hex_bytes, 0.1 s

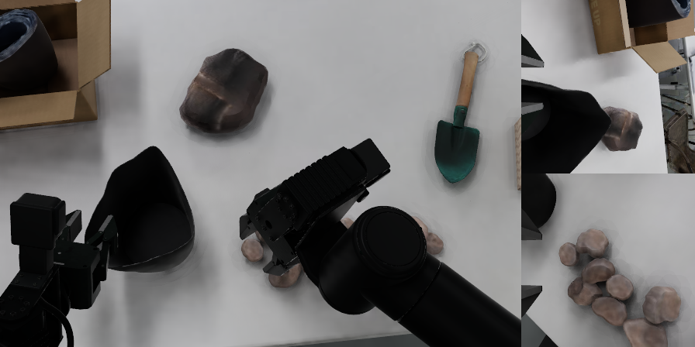R 3 936 212, -29 95 -9, 58 10 -81, 44. L -205 887 224, 15 69 70, 99 -5 -16, 34. Camera 1031, 0 95 31, 100 0 0

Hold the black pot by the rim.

7FF7E58167FD7FC80B9587F37FE815800800800AF6
